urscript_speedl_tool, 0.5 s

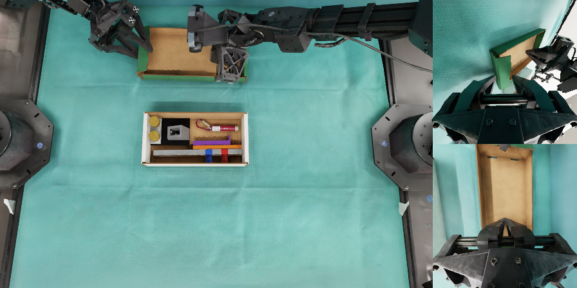R 7 667 350, -43 89 17, 5 -16 99, 0. L -163 645 359, 70 66 -27, 69 -73 0, 43. Camera 684, 2 98 20, 100 -2 0

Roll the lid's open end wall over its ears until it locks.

speedl(in_tool([0.000, 0.000, 0.000, 0.00, 0.00, 0.00]), a=5) # right
rq_move(255) # right
speedl(in_tool([0.001, 0.007, 0.004, -0.02, -0.01, 0.01]), a=5) # left
rq_move(112) # left
